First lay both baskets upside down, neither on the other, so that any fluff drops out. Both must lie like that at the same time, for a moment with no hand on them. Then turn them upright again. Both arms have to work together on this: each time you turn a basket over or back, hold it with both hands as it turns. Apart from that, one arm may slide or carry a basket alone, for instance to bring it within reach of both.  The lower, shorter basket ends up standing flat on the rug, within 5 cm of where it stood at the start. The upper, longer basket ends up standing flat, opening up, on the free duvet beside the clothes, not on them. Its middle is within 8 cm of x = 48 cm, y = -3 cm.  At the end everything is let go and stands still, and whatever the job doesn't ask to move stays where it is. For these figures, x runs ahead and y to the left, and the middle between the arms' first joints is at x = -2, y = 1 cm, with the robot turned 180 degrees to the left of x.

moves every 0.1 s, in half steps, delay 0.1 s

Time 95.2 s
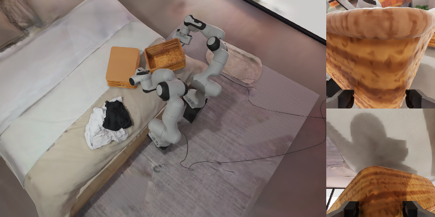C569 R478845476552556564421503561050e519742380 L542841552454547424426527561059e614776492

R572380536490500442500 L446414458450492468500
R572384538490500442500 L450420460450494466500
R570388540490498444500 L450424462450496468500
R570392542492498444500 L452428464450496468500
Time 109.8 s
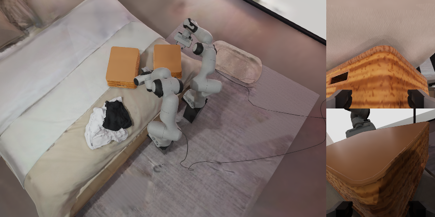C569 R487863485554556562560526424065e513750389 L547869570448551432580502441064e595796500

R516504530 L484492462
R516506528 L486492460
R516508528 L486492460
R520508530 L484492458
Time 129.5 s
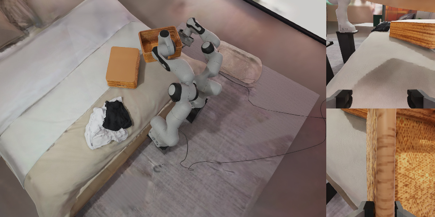C569 R506807503497598522479478595013e538747377 L548861569446546430419496559063e608801499

R492464506
R492462506502496504490
R492464506
R494474502
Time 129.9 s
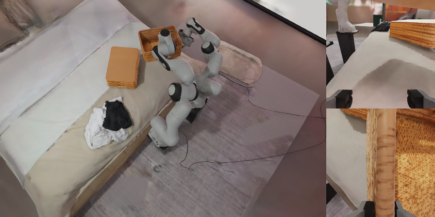C569 R506805504495598522478478595013e538747377 L548861569446546430419496559063e608801499

R496484498
R498492494
R500498494
R502500494
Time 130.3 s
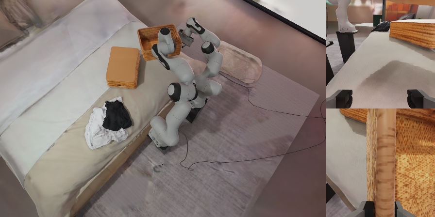C569 R505802505495597522478477595013e537746377 L548861569446546430419496559063e608801499

R502502496
R502504496
R502504496
R490504490
R476504482
R442504466 L494496500
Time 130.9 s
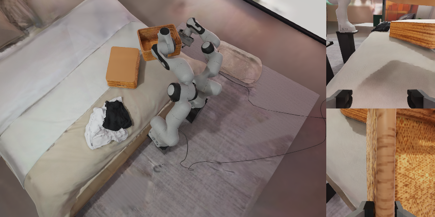C569 R504802504495597522477478595013e537746377 L548861569446546430419496559063e608801499

R412502452 L486490500500502500500
R370500430 L468478502502504500500
R340500414 L452466502
R322502402504504500490 L426444500502506500500
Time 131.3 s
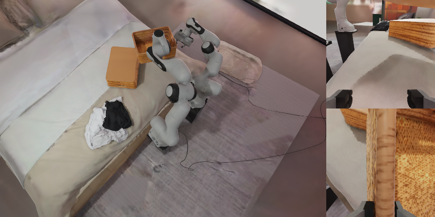C569 R490803498494598520476479595013e533742375 L546861569446547431420496560063e607800499

R318502396504506498490 L406430500502508500500
R318504396506506498490 L390420500500510500500
R318502400506506498490 L382416498500510498500
R318500402508506498490e440474482 L382416498500512500500
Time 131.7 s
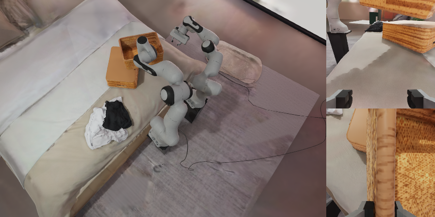C569 R461804482494598519475480595013e525736370 L533853570444549434422495563063e606795499

R318498406508506500490e440484492 L382416498500512500500
R318496410508506502490 L390420498498512502500
R318496414508506502490 L394422500498512502500
R318496416508504502490 L394432498498514502500
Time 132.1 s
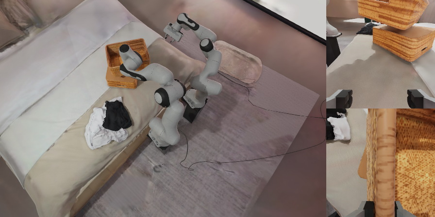C569 R432805464495598518476481595013e515733369 L516841570441551438425495566063e600790499

R320496416510502500490 L390440496498514504500
R334496408510490500490 L386456486496512504500
R344494400508478500490 L382470480496512504500
R364494382506458500490 L384490474496510504500
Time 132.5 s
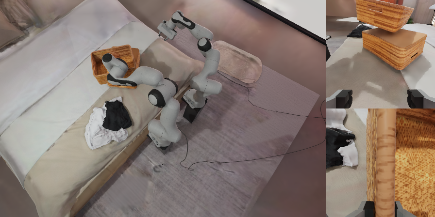C569 R404806446493598519471480594013e505733370 L499834569438552442429494570063e595787499

R378498368506444500490 L386502470496510506500
R392502350504426500490e494514522 L386508466494510506500
R398506334504414502490e502520530 L384512464494512506500
R400508326502406504490 L382516464492512508500
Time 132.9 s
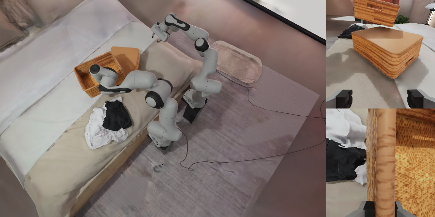C569 R385806423490598518445480581013e499733369 L482835564435553445432493573063e588787499

R400508322500404506490 L380518464492512508500
R400504320498402508490 L380522466492512510500
R400502320498402510490 L382522468490512510500
R410500316496400510490e464556566 L398520474490512508500
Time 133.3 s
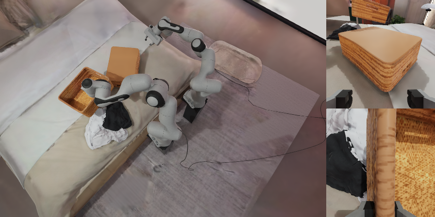C569 R372809394485598512413482546013e496735371 L464838557432552448435492576063e581788499

R422498312494400512490e460562566 L414518482490510508500
R444496306492400510490 L438512494492510508500
R464494304492400508490 L454508502492508508500
R482492300492400508490 L472504510492508506500
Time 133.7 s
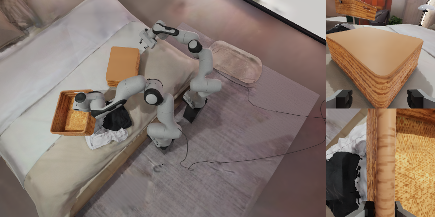C569 R363811363482598502402482497013e489740375 L452840552430551450438491578063e575790498

R494490298492398508490 L482500514492506506500
R500488294492398508490e442568546 L486500516492506506500
R502486292492398506490e426572540 L488498516492504506500
R508490294490402506490 L486500514492504506500
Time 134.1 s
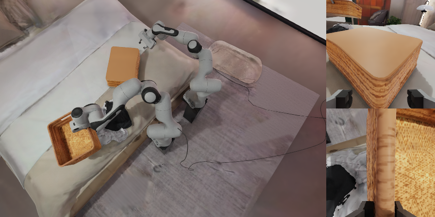C569 R364812331485599492416483448013e482744377 L451841552430551450438491578063e574791498

R512494296488406506490 L486500512492504506500
R532508312488422506490 L488502510492502504500
R550520326488436504490 L492502508494502502500
R580538346488458504490 L498498506
